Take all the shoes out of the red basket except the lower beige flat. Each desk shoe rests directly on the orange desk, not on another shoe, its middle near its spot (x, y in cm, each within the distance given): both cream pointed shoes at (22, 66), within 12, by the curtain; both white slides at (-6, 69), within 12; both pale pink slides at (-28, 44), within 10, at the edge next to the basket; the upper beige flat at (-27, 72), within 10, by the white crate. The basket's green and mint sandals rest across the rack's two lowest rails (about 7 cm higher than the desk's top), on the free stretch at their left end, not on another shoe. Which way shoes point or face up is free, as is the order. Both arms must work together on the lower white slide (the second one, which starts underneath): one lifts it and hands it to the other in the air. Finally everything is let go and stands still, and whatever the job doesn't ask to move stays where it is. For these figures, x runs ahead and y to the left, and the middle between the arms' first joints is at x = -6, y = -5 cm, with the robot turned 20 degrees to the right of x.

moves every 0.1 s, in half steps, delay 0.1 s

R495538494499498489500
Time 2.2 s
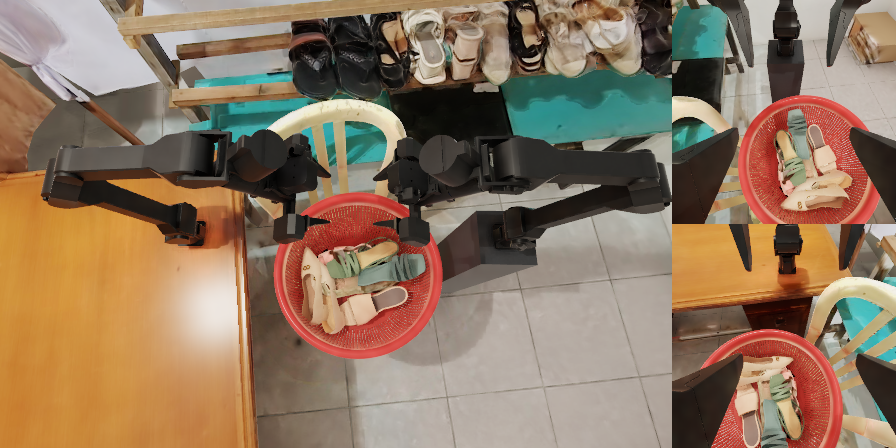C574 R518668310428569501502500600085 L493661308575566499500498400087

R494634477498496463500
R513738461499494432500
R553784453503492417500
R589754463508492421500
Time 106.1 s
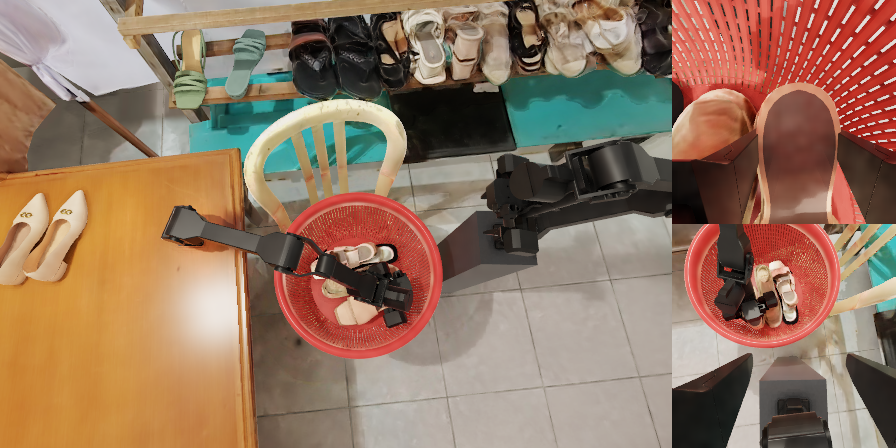C574 R575682308460592502504499600070 L543791275544590503530488405049

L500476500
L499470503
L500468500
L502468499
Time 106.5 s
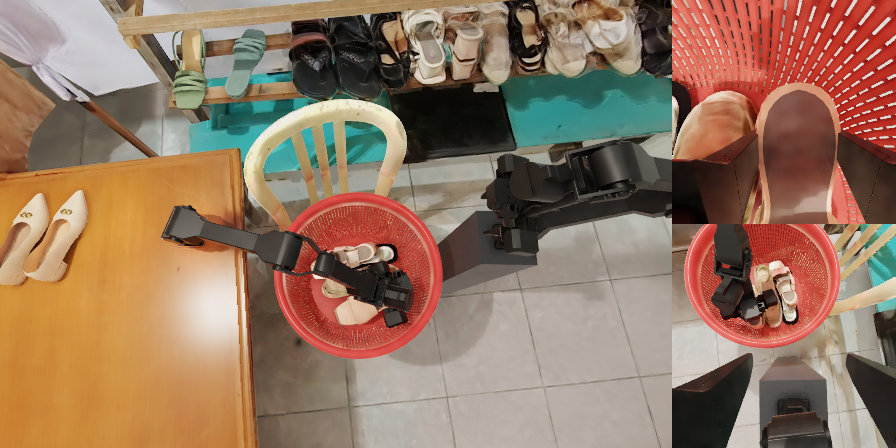C574 R575682308460592502504499600070 L543787275544590503530488405050

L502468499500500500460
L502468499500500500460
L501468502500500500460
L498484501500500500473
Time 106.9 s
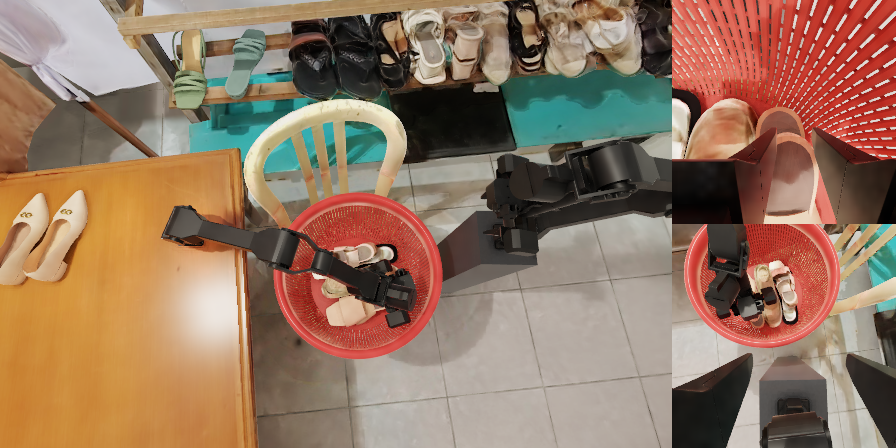C574 R575682308460592502504499600070 L543780275544590503530488405005

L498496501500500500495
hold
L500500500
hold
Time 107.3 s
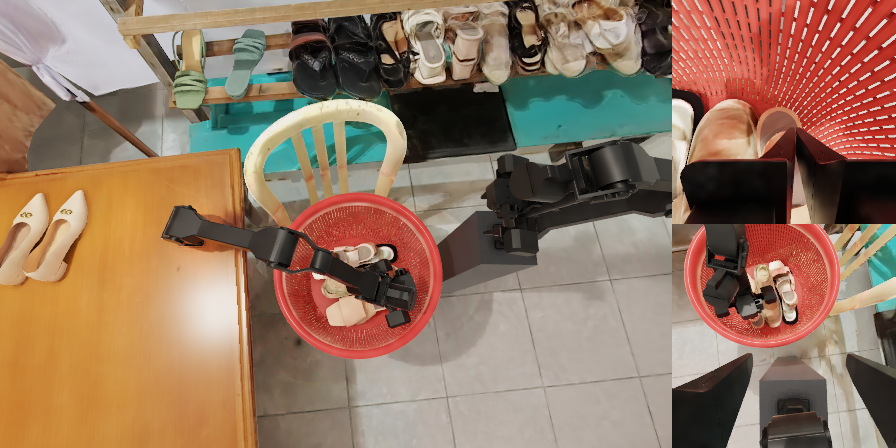C574 R575682308460592502504499600070 L543779275545589503530488405000

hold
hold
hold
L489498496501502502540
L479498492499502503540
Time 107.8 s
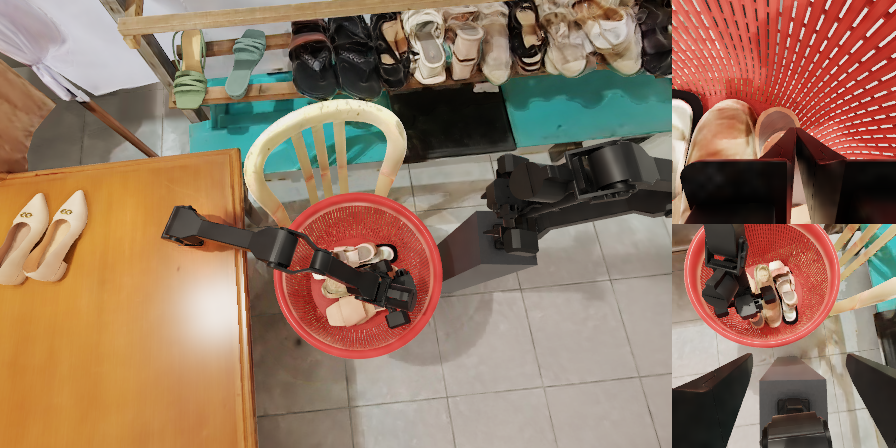C574 R575682308460592502504499600070 L542779274544590503529489405019

L475498494500500504540
L480496494502500504540
L482494495501502502529
L483496497501502502518
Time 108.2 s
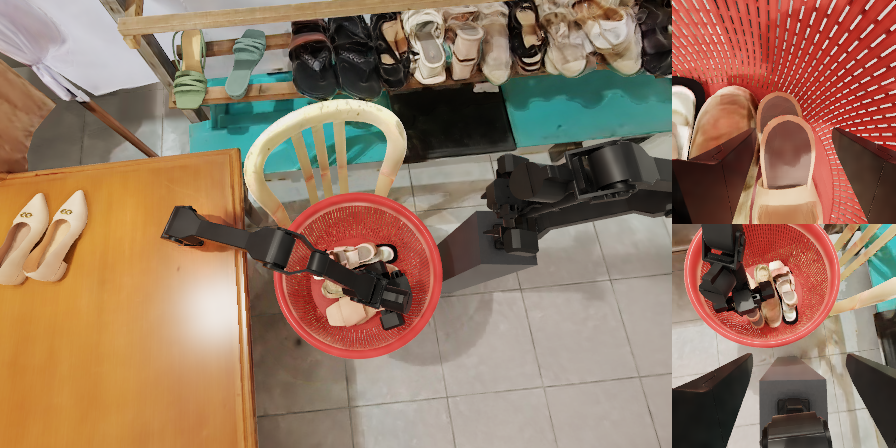C574 R575682308460592502504499600070 L538779273542591503529490405077

L485496496
L487498495
L487496495499500503500
L489498496
